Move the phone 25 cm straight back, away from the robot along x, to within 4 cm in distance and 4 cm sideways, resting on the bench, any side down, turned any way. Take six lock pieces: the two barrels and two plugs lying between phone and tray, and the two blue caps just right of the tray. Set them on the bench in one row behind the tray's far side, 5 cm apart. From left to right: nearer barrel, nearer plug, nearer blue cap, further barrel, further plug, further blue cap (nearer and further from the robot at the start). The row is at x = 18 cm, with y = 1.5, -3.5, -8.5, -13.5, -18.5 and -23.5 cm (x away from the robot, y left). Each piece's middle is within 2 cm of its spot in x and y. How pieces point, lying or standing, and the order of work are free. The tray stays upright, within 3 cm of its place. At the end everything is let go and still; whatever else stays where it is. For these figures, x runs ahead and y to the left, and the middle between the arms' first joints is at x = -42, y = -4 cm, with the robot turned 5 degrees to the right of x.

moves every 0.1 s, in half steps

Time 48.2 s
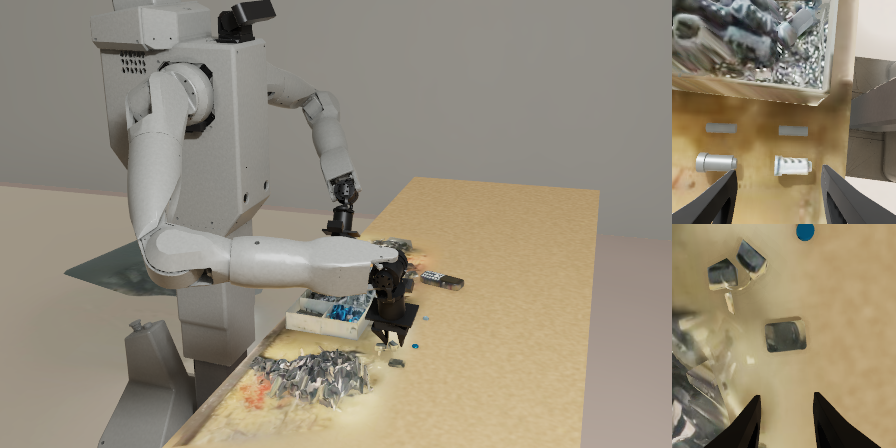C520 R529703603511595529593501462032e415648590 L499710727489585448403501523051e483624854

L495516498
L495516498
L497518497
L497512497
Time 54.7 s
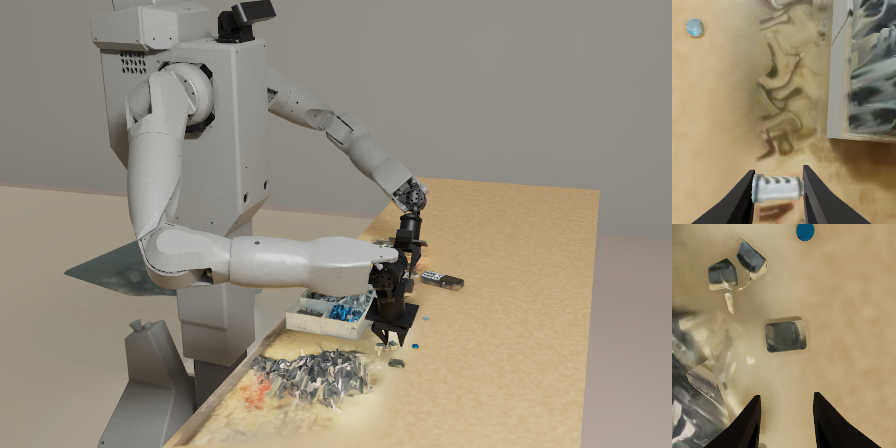C520 R529703603511595529593501462032e415648590 L546707702485585450403498526028e505639823

L574490446493502494490e525520437
L572498447494502496490e523522436
L564506448
L543500462
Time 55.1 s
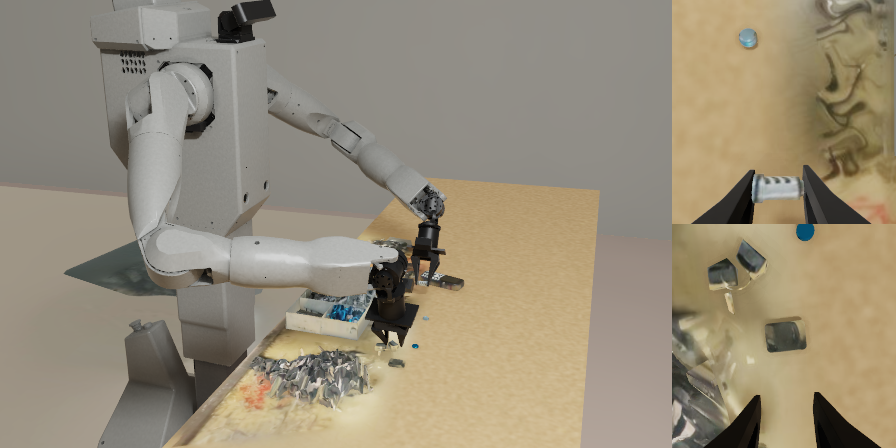C520 R529703603511595529593501462032e415648590 L557711695485585450403498526028e508643813

L531504469
L525510476496500495490
L530518482
L523510483
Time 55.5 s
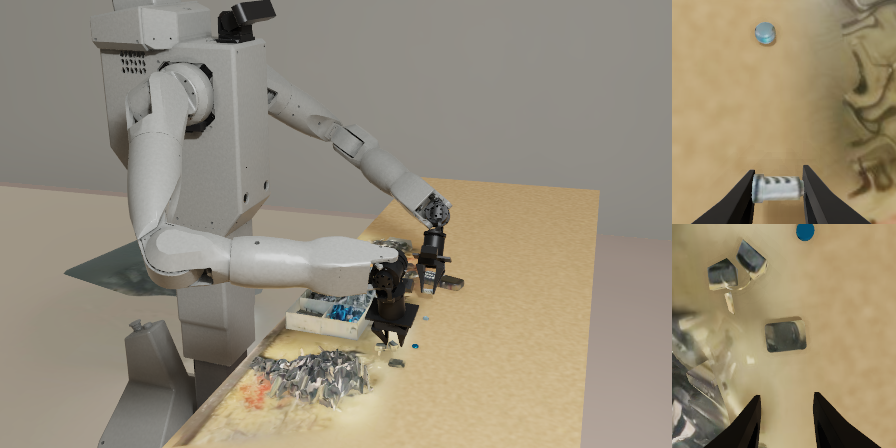C520 R529703603511595529593501462032e415648590 L560716693485585450403498526028e509645808

L514504482
L512502487
L511500489
L512502493
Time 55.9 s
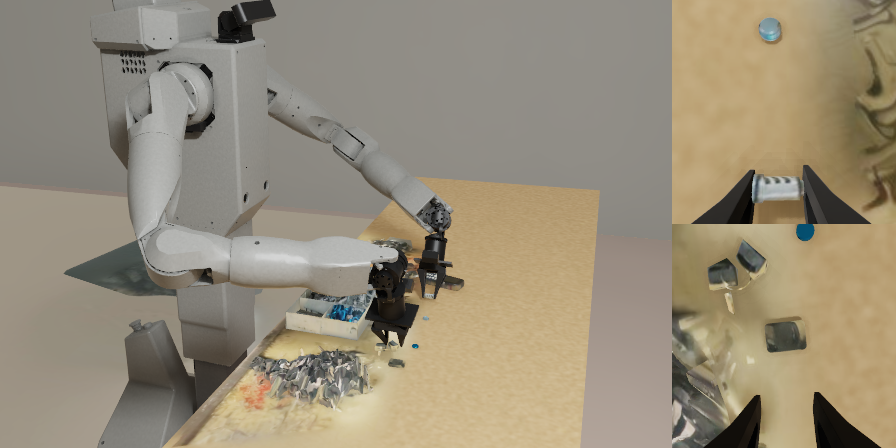C520 R529703603511595529593501462032e415648590 L561718692485585450404498526028e509646806

L510502492
L511502489
L511500489
L509496490
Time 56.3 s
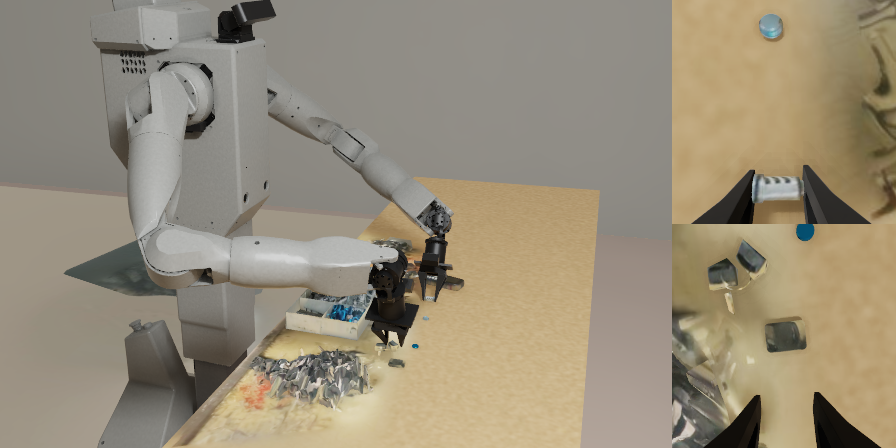C520 R529703603511595529593501462032e415648590 L561720691485584449404499527028e509646805

L508496493
L507496495
L507496495
L507496495
L507496495
L507496495
L503496497
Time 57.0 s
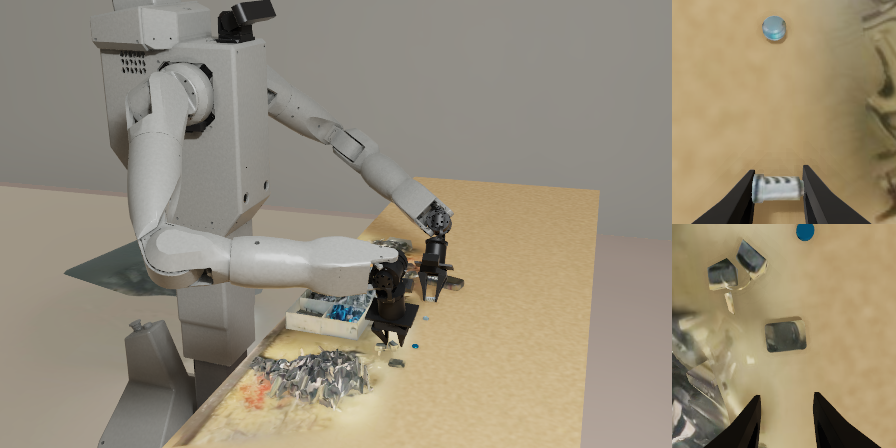C520 R529703603511595529593501462032e415648590 L561720691486584448404500527028e509646805

L503496497
L504496499499500498525
L504496499500500500525
L502496499500500500519
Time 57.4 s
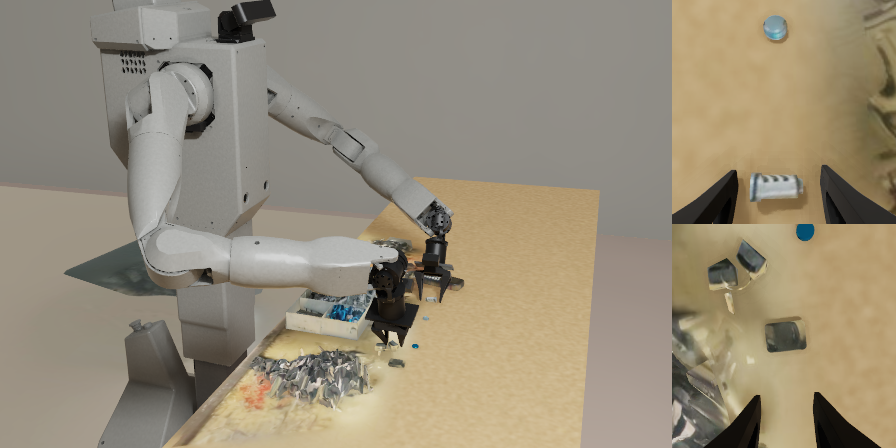C520 R529703603511595529593501462032e415648590 L562720691486585448404500527051e509646805

L502496499
hold
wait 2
L502472499
L502446499
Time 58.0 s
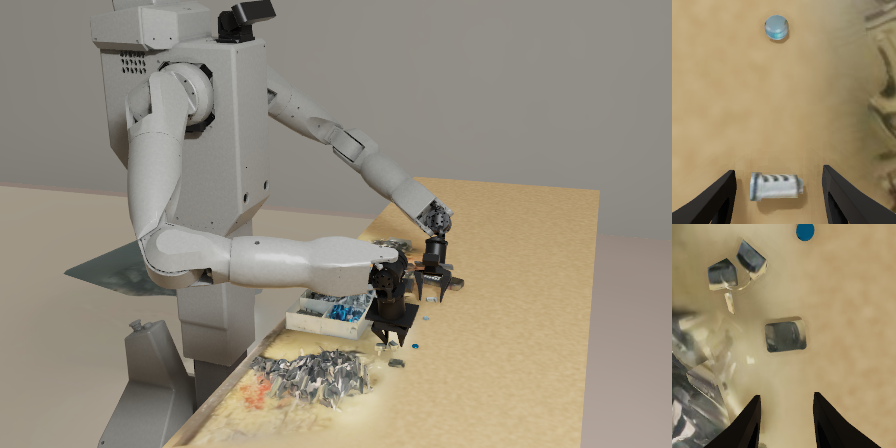C520 R529703603511595529593501462032e415648590 L561719691486585449404500526052e509646806

L488434507499500498494
L482432520497500499494
L465452537
L453470546
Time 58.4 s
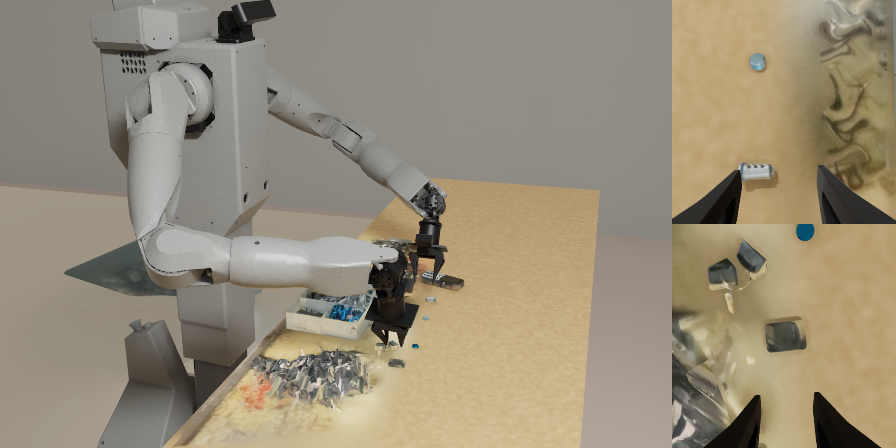C520 R529703603511595529593501462032e415648590 L556706693486584448404501527046e509642813

L440486550
L435494548
L433496544
L433496543
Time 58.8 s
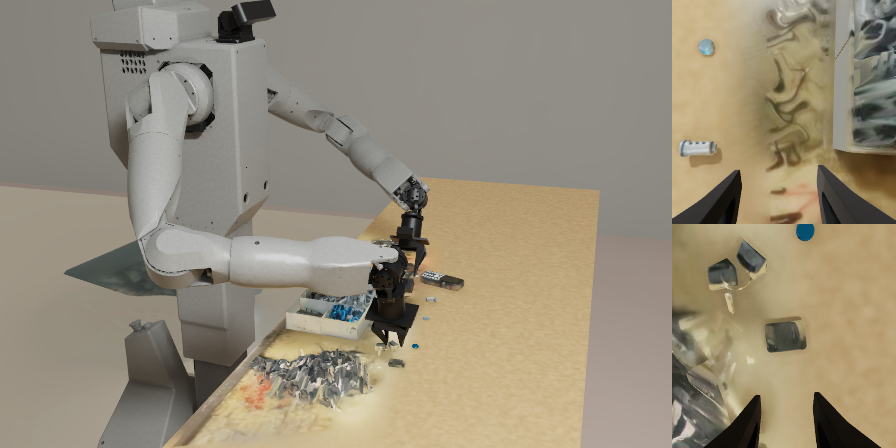C520 R529703603511595529593501462032e415648590 L544705701486584448404501527046e503640824

L431496539e460498552
L433498538e460498547
L430504535
L424508535
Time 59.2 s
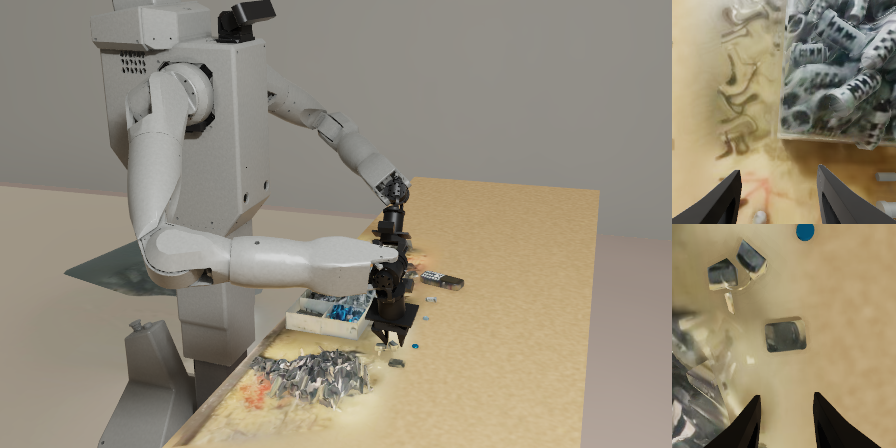C520 R529703603511595529593501462032e415648590 L532703707487584448404501527046e496639833

L425508533
L426506530
L428504529
L427504532
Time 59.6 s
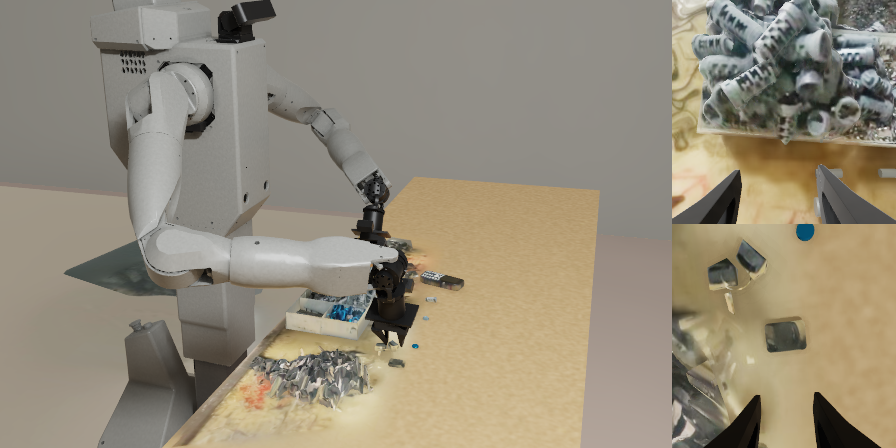C520 R529703603511595529593501462032e415648590 L518704712487584448404501527046e491637841

L428504531
L427506532
L426508530
L430508529
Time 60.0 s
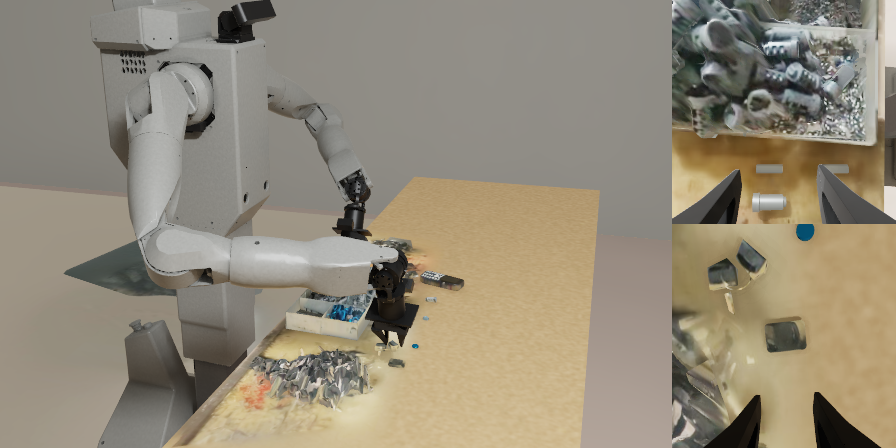C520 R529703603511595529593501462032e415648590 L505705717487584448404502527046e485634847

L453508522
L466514517
L473518512
L474520510
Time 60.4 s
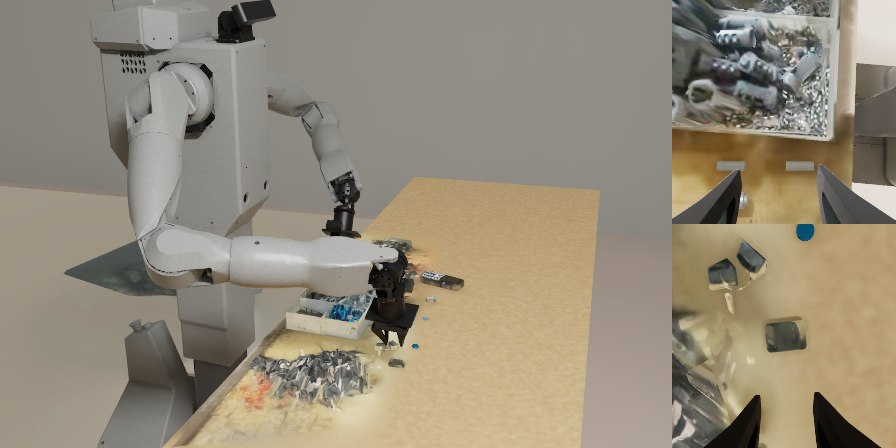C520 R529703603511595529593501462032e415648590 L498708719487585448403501526046e482633850

L475520512
L483512506
L495510504
L499512503
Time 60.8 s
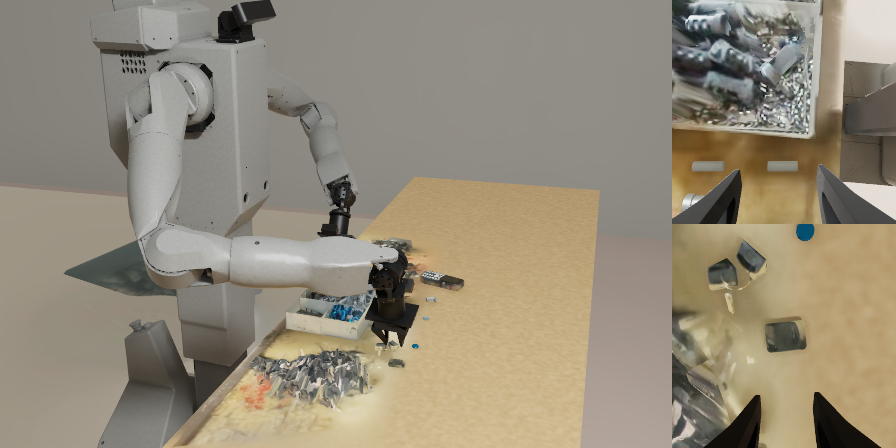C520 R529703603511595529593501462032e415648590 L496710720486584448404500527046e481633850

L498516501
L498518501
L500518500
L497510499
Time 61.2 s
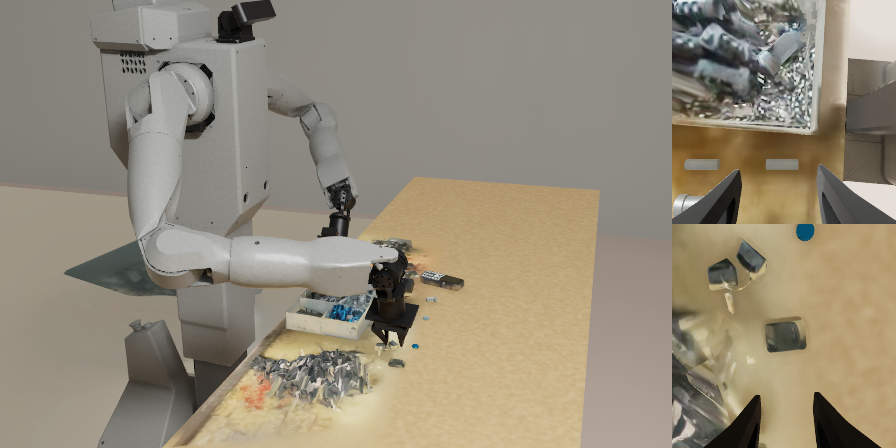C520 R529703603511595529593501462032e415648590 L496713721486585449404501526046e481633850

L497506497
hold
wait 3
L496508495
L495518491
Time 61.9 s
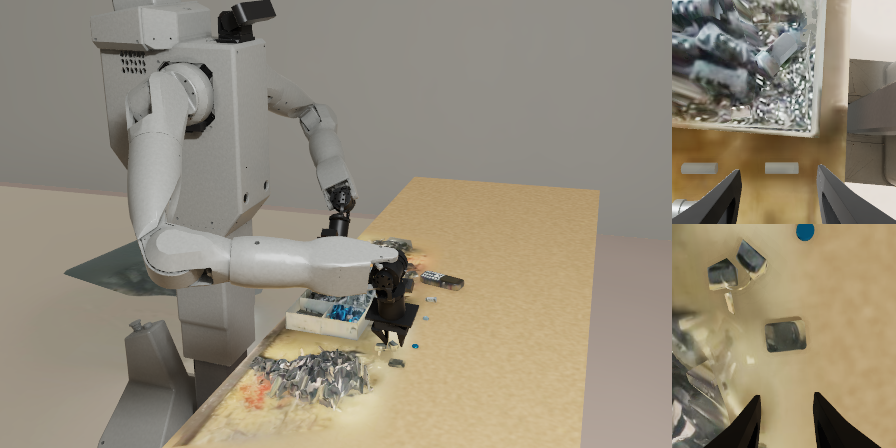C520 R529703603511595529593501462032e415648590 L496714721487585449404501527046e481634850

L495516491
L496514495
L501512497
L503516501
